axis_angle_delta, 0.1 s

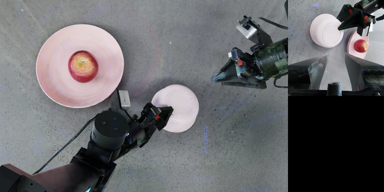R 379 -161 173, -6 68 -73, 11 73 67, 33. L 333 -43 65, 42 -74 -52, -28 44 -85, 56. Camera 240 12 719, 22 -2 -98, -10 -100 0

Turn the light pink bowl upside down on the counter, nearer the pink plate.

right position: 0.0 0.0 0.0; gripper: 3.4
left position: 0.3 0.2 -1.4; rotation: 0.30 -0.42 0.86 1.4; gripper: 1.5
